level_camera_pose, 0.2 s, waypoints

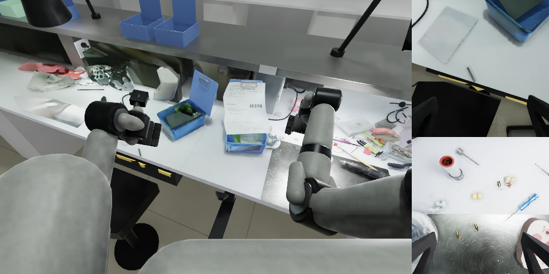R 356 532 524, 16 91 39, 92 0 -38, 89. L -203 445 444, -11 79 61, 98 18 -6, 89. Base. Camera 605, 0 72 70, 100 0 0
R589633381516591539592500462089 L449611361489579561598518494089 B500500500

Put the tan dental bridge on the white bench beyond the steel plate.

R589634380516591538592500462090 L449611361490578561598518494089
